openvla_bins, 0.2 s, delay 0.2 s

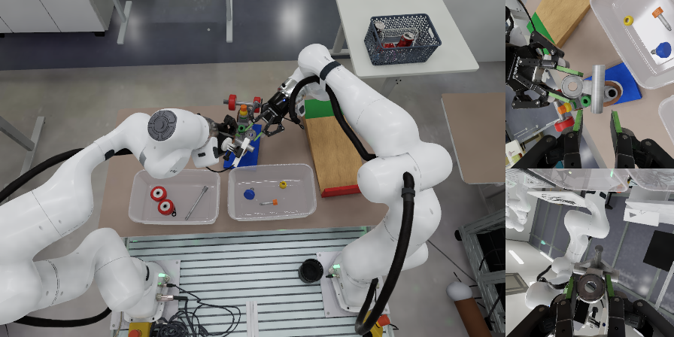R -3 -115 1016, -69 72 -9, 72 69 4, 36. L -63 -91 974, 39 1 92, -48 86 19, 36. Camera 1179, 1 -43 -90

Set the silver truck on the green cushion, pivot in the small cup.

128 128 128 128 128 128 0 128 128 128 128 128 128 105
